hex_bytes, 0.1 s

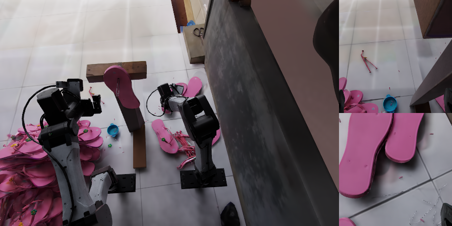R 42 901 527, 23 82 53, 96 -9 -28, 98. L -321 595 371, -4 54 84, 100 1 4, 98. Camera 1089, 0 89 46, 100 0 0

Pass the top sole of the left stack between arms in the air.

78D76B8CA7DF826835000800800800800800800000
